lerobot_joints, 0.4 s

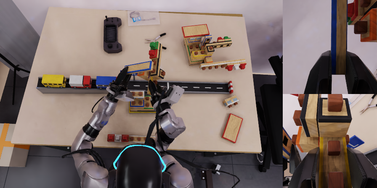R joints -65 21 -34 -29 90 71 -87, 359 -35 256, 92 33 -22, 4 -63 -78, 31. L joints -47 38 -22 -8 12 4 8, 399 64 282, 79 -45 41, 4 -63 -77, 16. Camera 49 -6 985, 34 2 -94, 6 -100 0
{"right_j1.pos": -65.2, "right_j2.pos": 20.5, "right_j3.pos": -33.7, "right_j4.pos": -29.1, "right_j5.pos": 90.3, "right_j6.pos": 70.8, "right_j7.pos": -86.7, "right_grip.pos": 38, "left_j1.pos": -46.9, "left_j2.pos": 38.0, "left_j3.pos": -22.0, "left_j4.pos": -7.6, "left_j5.pos": 11.8, "left_j6.pos": 4.0, "left_j7.pos": 7.7, "left_grip.pos": 19}

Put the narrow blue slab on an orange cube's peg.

{"right_j1.pos": -65.1, "right_j2.pos": 20.4, "right_j3.pos": -33.6, "right_j4.pos": -29.1, "right_j5.pos": 90.3, "right_j6.pos": 70.7, "right_j7.pos": -86.8, "right_grip.pos": 0, "left_j1.pos": -47.5, "left_j2.pos": 36.9, "left_j3.pos": -23.1, "left_j4.pos": -5.7, "left_j5.pos": 12.3, "left_j6.pos": 3.2, "left_j7.pos": 8.6, "left_grip.pos": 0}
